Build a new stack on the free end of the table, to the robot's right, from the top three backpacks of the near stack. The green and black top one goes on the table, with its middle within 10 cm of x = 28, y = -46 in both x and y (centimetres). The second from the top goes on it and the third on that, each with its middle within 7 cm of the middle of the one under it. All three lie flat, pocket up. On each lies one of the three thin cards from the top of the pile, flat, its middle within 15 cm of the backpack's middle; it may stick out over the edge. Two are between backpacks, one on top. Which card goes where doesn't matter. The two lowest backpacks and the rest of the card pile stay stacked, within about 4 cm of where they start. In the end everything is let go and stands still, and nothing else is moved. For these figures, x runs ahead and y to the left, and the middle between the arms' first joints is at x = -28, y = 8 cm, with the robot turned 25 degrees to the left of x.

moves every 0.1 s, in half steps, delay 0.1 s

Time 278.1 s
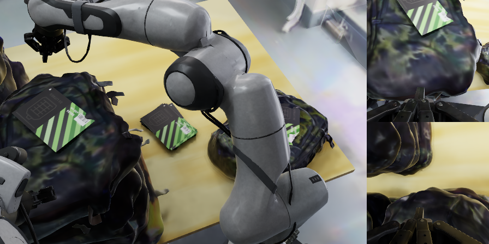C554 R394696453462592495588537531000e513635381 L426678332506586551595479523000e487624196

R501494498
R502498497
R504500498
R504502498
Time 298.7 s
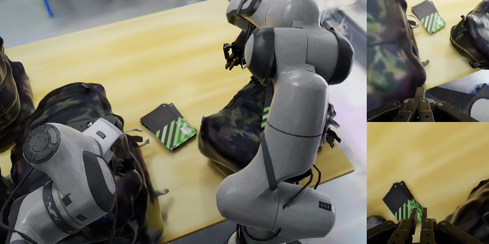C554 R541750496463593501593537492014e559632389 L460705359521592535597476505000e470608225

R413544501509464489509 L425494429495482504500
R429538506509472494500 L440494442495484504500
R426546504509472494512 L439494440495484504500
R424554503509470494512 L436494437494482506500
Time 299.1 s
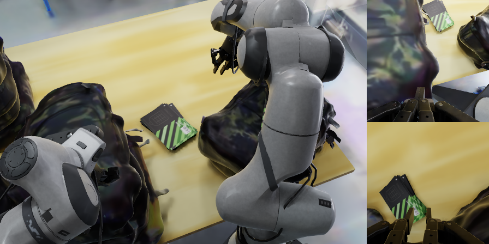C554 R531754493467594498594533504023e555633390 L451704352518592535596476512000e472610219

R417562498508466491512 L426494430494480506500
R430552504509472494500 L442494443494484506500
R426554504509470494511 L439492440495484504500
R423558504509468494511 L436492437495484504500
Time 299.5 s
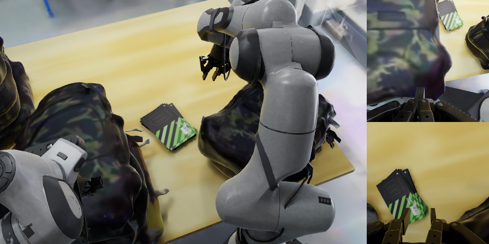C554 R522760490472596496595528515037e551634391 L443703345516592535596477518000e475612214

R416564500507464493509 L426492430495480504500
R429552506508472496500 L442494443495484504500
R423556504508470496511 L463496459497488505500
R421558503508468496512 L482498476497494505500
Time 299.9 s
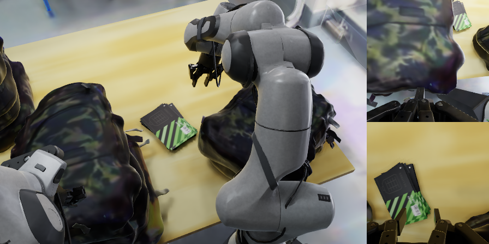C554 R514767488477597494593524527048e547637393 L434702338513593535594477525000e477614210

R413564501507464493510 L491500485497496505500
R427552505508472496500 L493502488495496504500
R422556506509466494513 L493502488495496504500e515502503
R419558507507462493513 L494500491495496504500e517502504
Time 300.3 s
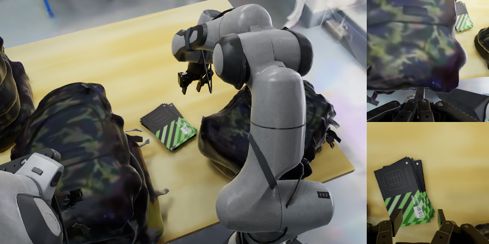C554 R505773484482598492590520539060e542639395 L434702337513593535594478526000e478615209

R430552509507464493510 L494500494
R421560511507462493510 L498498496
R417566510508462491509 L500498500
R430560516509468494508
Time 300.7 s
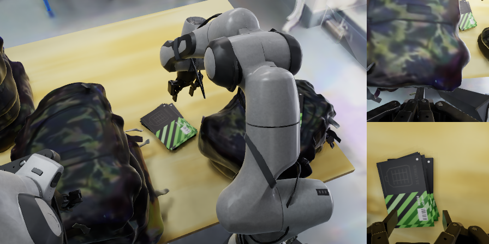C554 R496780480490599491583514554081e536643397 L433702336510594534594480528000e480615209

R427568512509476494500
R427574509511484495500
R426578507511490495500
R434566509508494496500
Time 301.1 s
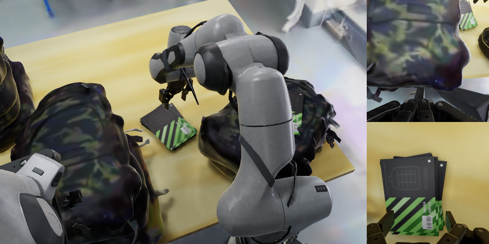C554 R490787478493599493580510559080e532646398 L433702336510594534594480528000e480615209

R441564509509496494500
R449558512509496494500
R455554514511496495500
R457552515509496497500
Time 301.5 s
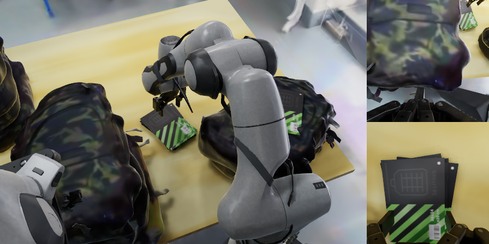C554 R485793476497600495580506560080e527650398 L433702336510594534594480528000e480615209

R460548514509496497500
R462542514508498496500
R464538515507498497500
R462536514507496497500
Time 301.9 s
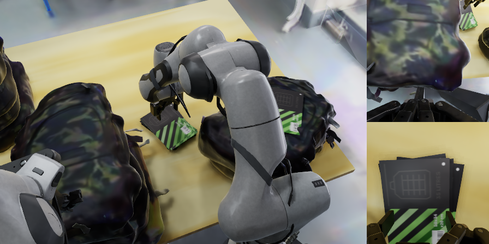C554 R483797474499600497580503560080e524652398 L433702336510594534594480528000e480615209

R461536515508496498500
R463538516508496498500
R466534516506496499500
R468530515
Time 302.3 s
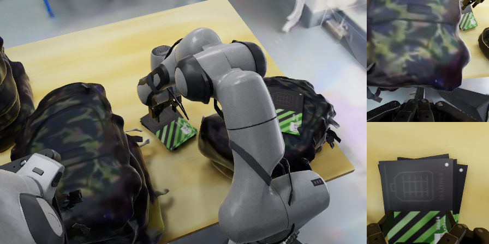C554 R482799474500600498580501560080e522653398 L433702336510594534594480528000e480615209

R471524519
R472520520
R472520520
R472520517
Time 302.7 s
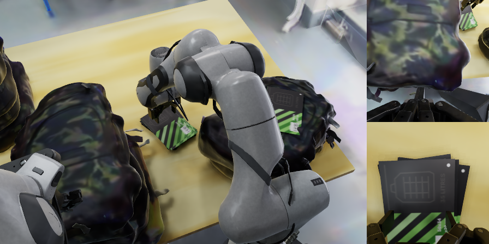C554 R481800474501600498579500561080e521655399 L433702336510594534594480528000e480615209

R478514515
R486508510
R495500508
R501496506
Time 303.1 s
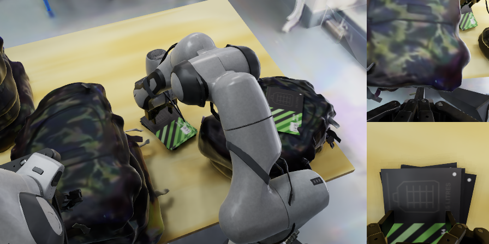C554 R478803476500600500579500562080e519658399 L433702336510594533594480528000e480615210

R504494501
R504494498
R503496495
R503496495
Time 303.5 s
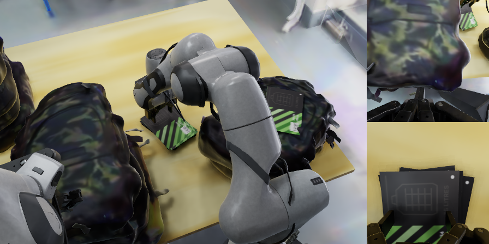C554 R478803477500600500579500562080e519658400 L433702336510594533594480528000e480615210

R503496495
R503496495
R503496495
R503496495
R502496494
R502496494
R500496493
R500496493
R500496493
R500496493
R501496496
R501498496
hold
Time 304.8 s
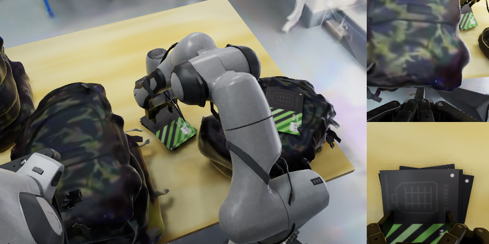C554 R478802476500600500579500562080e520657399 L433702336510594533594480528000e480615210

hold
hold
R489514481501498498500e486502496
R471540445506494494500e457504481
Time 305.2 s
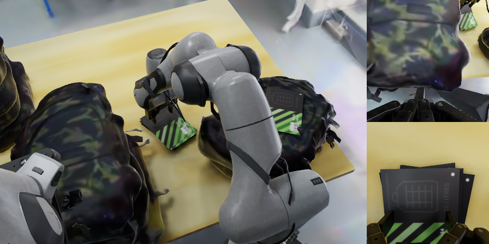C554 R478802476500600499579500562080e519657399 L433702336511594534594480528000e480615210

R463550428508492491500e443506474
R468542443510494492500e448506478
R481526471509498494500
R496512499507500497500
